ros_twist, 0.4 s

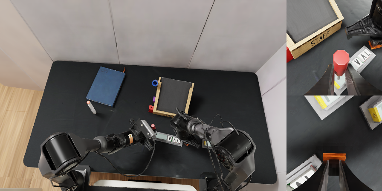R 202 -185 40, -14 -28 -95, -67 -68 30, 13. L 227 -18 113, 44 -72 -54, -79 -60 16, 14. Camera -15 18 1012, 41 2 -91, 5 -100 1

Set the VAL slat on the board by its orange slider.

right_twist: {linear: {x: 0.007, y: 0.060, z: -0.008}, angular: {x: 0.04, y: -0.03, z: -0.02}}
right_gripper: {position: 0.000}
left_twist: {linear: {x: 0.000, y: 0.000, z: 0.000}, angular: {x: 0.00, y: 0.00, z: 0.00}}
left_gripper: {position: 0.000}
